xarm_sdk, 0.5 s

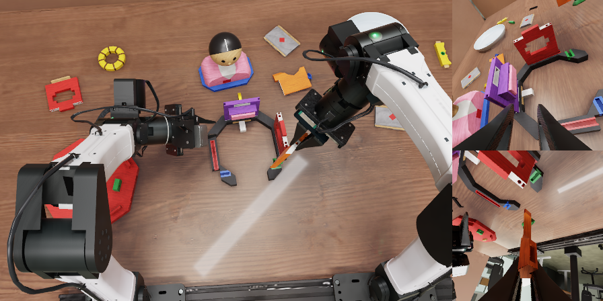R 268 -81 184, -25 49 -84, -70 -68 -19, 10. L 343 82 98, 16 -88 -44, -91 4 -42, 24. Camera 30 52 850, 33 0 -94, -6 -100 -2
right.set_servo_cartesian([267.7, -80.9, 183.6, -167.5, 30.9, -39.3])
right.set_gripper_position(90)
left.set_servo_cartesian([342.8, 82.1, 97.7, -136.3, -52.8, -129.7])
left.set_gripper_position(223)

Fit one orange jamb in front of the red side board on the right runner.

right.set_servo_cartesian([264.9, -86.0, 199.6, -161.0, 17.1, -11.0])
right.set_gripper_position(0)
left.set_servo_cartesian([396.4, 93.9, 70.7, -161.3, -74.7, -102.4])
left.set_gripper_position(227)
